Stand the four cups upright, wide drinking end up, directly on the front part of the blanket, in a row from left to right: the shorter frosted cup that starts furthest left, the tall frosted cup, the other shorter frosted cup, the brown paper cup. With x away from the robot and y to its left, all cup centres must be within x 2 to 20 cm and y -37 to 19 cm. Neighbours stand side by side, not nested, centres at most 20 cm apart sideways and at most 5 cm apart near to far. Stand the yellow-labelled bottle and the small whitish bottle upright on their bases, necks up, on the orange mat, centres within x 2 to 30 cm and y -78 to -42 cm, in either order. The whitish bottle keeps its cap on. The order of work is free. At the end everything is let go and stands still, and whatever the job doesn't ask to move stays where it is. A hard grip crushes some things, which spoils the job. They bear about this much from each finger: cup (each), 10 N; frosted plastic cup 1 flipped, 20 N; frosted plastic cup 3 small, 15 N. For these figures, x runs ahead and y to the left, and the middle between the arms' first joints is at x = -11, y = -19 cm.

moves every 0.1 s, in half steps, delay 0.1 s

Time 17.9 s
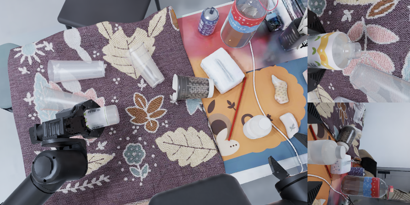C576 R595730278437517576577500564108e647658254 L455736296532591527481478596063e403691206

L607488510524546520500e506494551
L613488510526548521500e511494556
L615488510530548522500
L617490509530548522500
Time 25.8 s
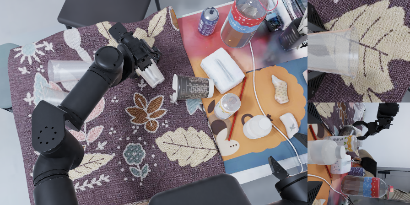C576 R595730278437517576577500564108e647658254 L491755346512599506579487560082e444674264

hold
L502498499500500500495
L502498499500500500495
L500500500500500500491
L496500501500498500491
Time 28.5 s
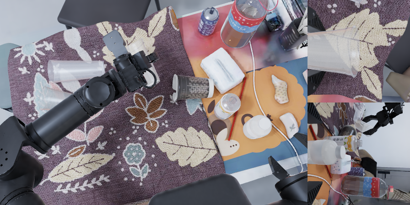C576 R595730278437517576577500564108e647658254 L488734340510590542587472540071e418674250

L519488400554528507500
L515490390552524507500
L516494387548522506500
L517498385546520507500
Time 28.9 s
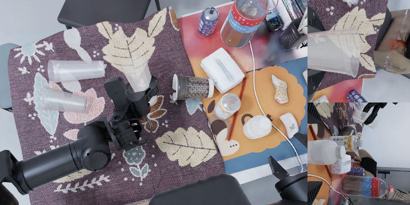C576 R595730278437517576577500564108e647658254 L489729323514565574594468511071e405679230

L514502386543518509500e480540392
L516508380539518510500e487538394
L511512381538514512500
L514520388536512513500
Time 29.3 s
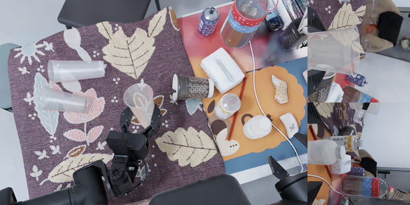C576 R595730278437517576577500564108e647658254 L491725302520536591596476488071e401686211

L514530394532510514500
L508536411525508515500
L509540424521506516500
L507542448517504515500
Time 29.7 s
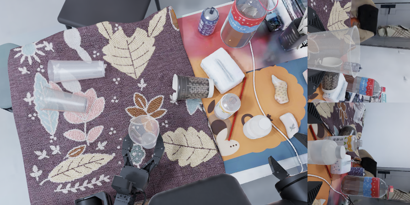C576 R595730278437517576577500564108e647658254 L494728283524516596597490477071e402690200

L509546463509504513500e517524482
L503540480504502507500e514518485
L502532490
L502518499
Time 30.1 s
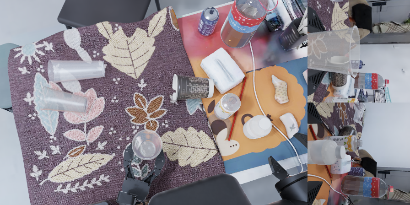C576 R595730278437517576577500564108e647658254 L494736277525511596597499475071e405694197

L502512499
L502506499
L504502499
hold
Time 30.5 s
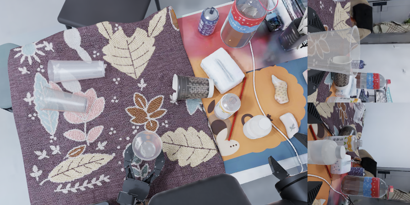C576 R595730278437517576577500564108e647658254 L494738277525511596597499475071e406696198

hold
hold
L502500499500502502536
L500500498500502502536
L499498498502500500531
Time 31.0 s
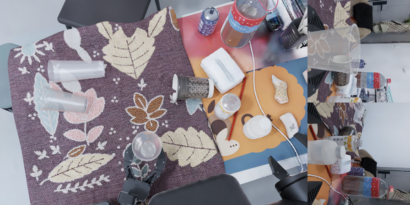C576 R595730278437517576577500564108e647658254 L495738277525511596597499474083e405695198

L499498496502500500516
L492494475498500500505
L486488455
L454492437489492495500
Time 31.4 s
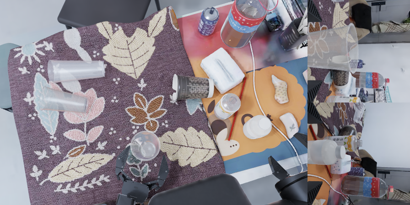C576 R595730278437517576577500564108e647658254 L494737274525510596597499475108e404694196

L424494432482484491500
L401502459471474484500
L391508491464466481500
L397506524464460479500
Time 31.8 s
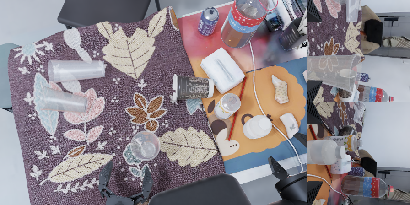C576 R595730278437517576577500564108e647658254 L477737265512524596599488490108e399685187

L408504539467460477500
L423494559471460474500e489474495
L429492569472460472500e492482506
L446486577472462470500
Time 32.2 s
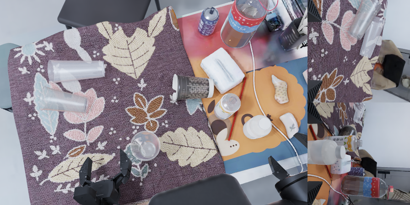C576 R595730278437517576577500564108e647658254 L457740273490549587593473525108e396678186

L450484584474462473500
L460476593478462472500
L463476598480464472500
L464474602481464470500
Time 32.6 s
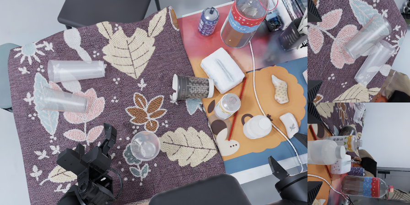C576 R595730278437517576577500564108e647658254 L447741288480570568574465558108e395678195

L462472604483462471500
L461472606483462469500e517516572
L462474604482464467500e521512573
L458474603480464466500
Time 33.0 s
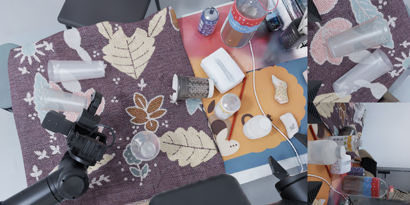C576 R595730278437517576577500564108e647658254 L441740306483586549546464581108e398681210

L458472603480464464500
L456472602481462462500
L453474597479464462500
L458476584480470464500
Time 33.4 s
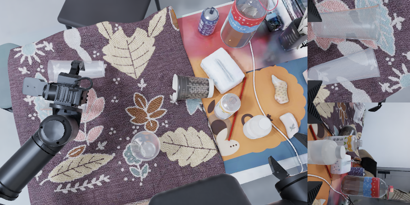C576 R595730278437517576577500564108e647658254 L434737325498596530514471595108e403681226

L457478572483472469500
L468484552487480476500e516464551
L476488537492486484500e509466537
L481492518495494495500
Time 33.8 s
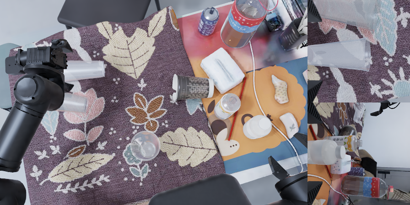C576 R595730278437517576577500564108e647658254 L428734337515597519493482598108e408677238

L497498505
hold
hold
hold
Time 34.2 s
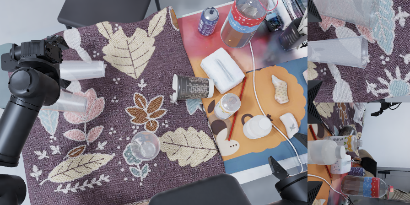C576 R595730278437517576577500564108e647658254 L426733339516597518491484598108e409675240

hold
L503524505500500500474
L506550510500500500474
L512574509500500500476
L512580509500500500486
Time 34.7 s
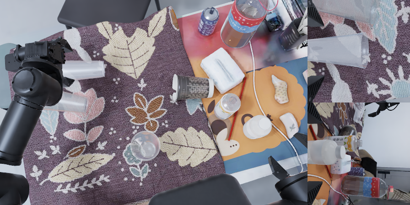C576 R595730278437517576577500564108e647658254 L427739340516597519491483598090e411677241

L511572507
L507560506
L503542505
L501532502
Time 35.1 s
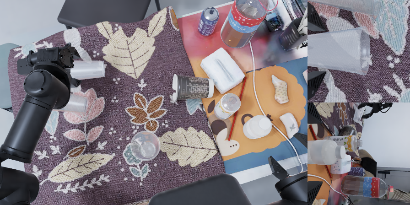C576 R595730278437517576577500564108e647658254 L429752342516597518491483598082e414681243

L500516502
L500508500
hold
hold
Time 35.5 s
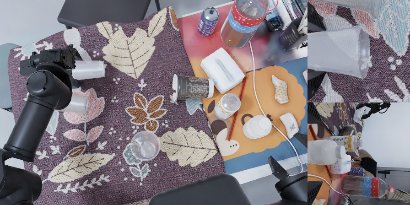C576 R595730278437517576577500564108e647658254 L430754343516597518491483598082e416682243

L500502500500500500495
L500502500500500500495
L500500500500500500495
L500500500500500500494
L500500500500500500494
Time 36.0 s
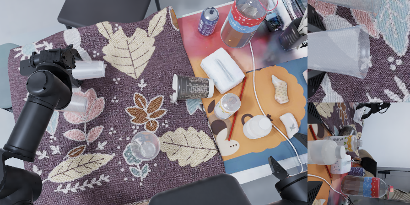C576 R595730278437517576577500564108e647658254 L430754343516597518491483598077e416682243

L500500500500500500494
L500500500500500500494
L500500500500500500495
hold
